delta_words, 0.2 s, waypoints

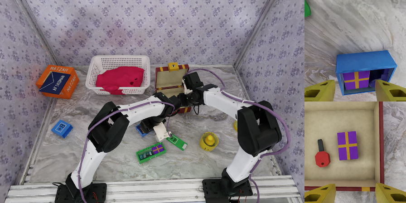R 185 756 529, -10 89 45, 99 3 15, 42. L 0 801 408, -26 96 13, -78 -13 -61, 42. Camera 848, 2 82 57, 100 -2 0

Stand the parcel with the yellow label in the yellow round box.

R right 0 tipaway 0 close 1 L up 2 near 2 tipaway 0 open 6
